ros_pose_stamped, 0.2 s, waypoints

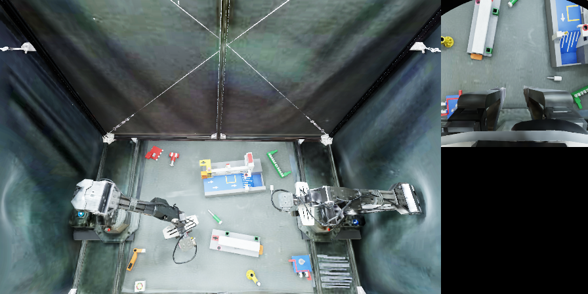R -1 -272 253, 1 29 -96, 100 0 1, 23. L -62 156 14, -23 -10 -97, 42 -91 0, 18. Camera -204 28 1219, 43 -3 -90, -1 -100 3
right_pose: {position: {x: -0.0014, y: -0.2716, z: 0.2531}, orientation: {x: -0.698, y: -0.701, z: -0.107, w: 0.098}}
right_gripper: {position: 0.0231}
left_pose: {position: {x: -0.0625, y: 0.1556, z: 0.0138}, orientation: {x: 0.969, y: 0.213, z: -0.124, w: 0.026}}
left_gripper: {position: 0.0182}

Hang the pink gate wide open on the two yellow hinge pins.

right_pose: {position: {x: -0.0014, y: -0.2717, z: 0.2531}, orientation: {x: -0.699, y: -0.700, z: -0.107, w: 0.098}}
right_gripper: {position: 0.0223}
left_gripper: {position: 0.0000}
